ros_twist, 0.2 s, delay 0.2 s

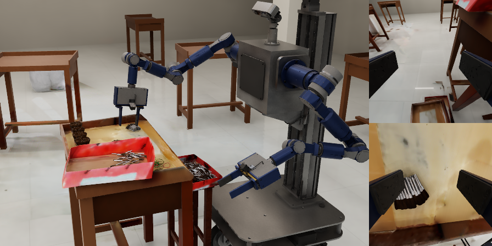R 576 -302 50, 16 11 -98, 98 8 17, 75. L 386 408 28, 93 2 -37, 0 -100 -4, 86. Camera 984 1616 759, -32 -88 -34, -94 34 0

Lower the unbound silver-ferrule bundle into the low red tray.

right_twist: {linear: {x: -0.048, y: -0.052, z: -0.013}, angular: {x: -0.18, y: 0.22, z: 0.34}}
right_gripper: {position: 0.075}
left_twist: {linear: {x: 0.000, y: 0.000, z: 0.000}, angular: {x: 0.00, y: 0.00, z: 0.00}}
left_gripper: {position: 0.086}
